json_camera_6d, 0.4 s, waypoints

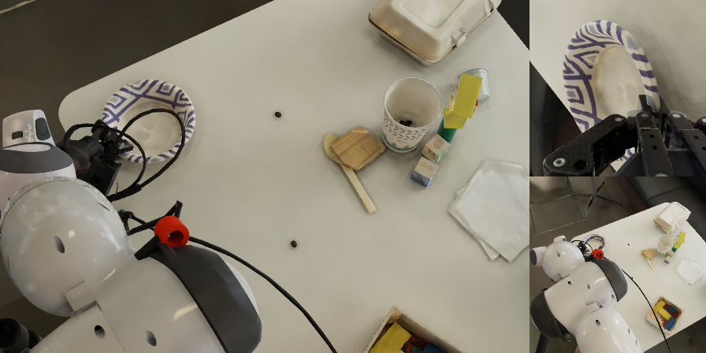R -225 -44 1220, 48 -22 85, -45 77 45, 9. Camera 1131, 0 -40 -92
{"arm": {"position": [-0.225, -0.044, 1.220], "rotation": [0.754, 0.598, -0.271, -0.447, 0.770, 0.455], "gripper": 0.009}}

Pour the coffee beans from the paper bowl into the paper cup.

{"arm": {"position": [-0.227, -0.043, 1.220], "rotation": [0.756, 0.599, -0.264, -0.453, 0.770, 0.449], "gripper": 0.025}}
